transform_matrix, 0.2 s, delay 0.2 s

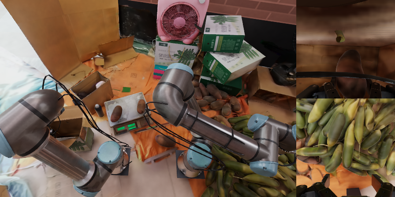R 22 -509 386, 0 0 -100, -100 9 0, 84. L 144 714 137, 1 -7 -100, -18 98 -7, 59. Camera -195 43 1211, 54 0 -84, 4 -100 2
right matrix: -0.086 -0.996 0.004 0.022 -0.996 0.086 -0.002 -0.509 0.002 -0.004 -1.000 0.386; gripper: 0.084
left matrix: -0.984 -0.176 0.007 0.144 -0.177 0.982 -0.067 0.714 0.005 -0.067 -0.998 0.137; gripper: 0.059

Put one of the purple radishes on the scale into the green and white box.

right matrix: -0.086 -0.996 0.004 0.022 -0.996 0.086 -0.001 -0.509 0.000 -0.004 -1.000 0.386; gripper: 0.085
left matrix: -0.985 -0.173 0.007 0.144 -0.173 0.983 -0.067 0.714 0.005 -0.068 -0.998 0.137; gripper: 0.079
